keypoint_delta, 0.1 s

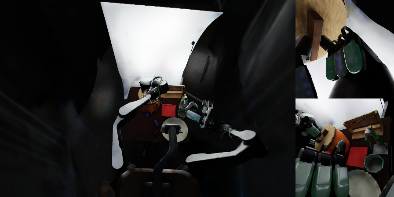R 289 1006 568, 18 63 76, 98 -15 -11, 94, tips 40 132 71, 42 10 78, 22 76 6, 35 73 -11, 48 73 -25. L -8 1094 693, 24 96 11, -69 9 72, 14, tips 32 -89 70, 31 -49 73, 20 -73 13, 36 -71 1, 49 -73 -16. Camera 1256, -2 86 51, 100 2 0

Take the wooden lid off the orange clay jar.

R500500500 L494470492512498489492500509
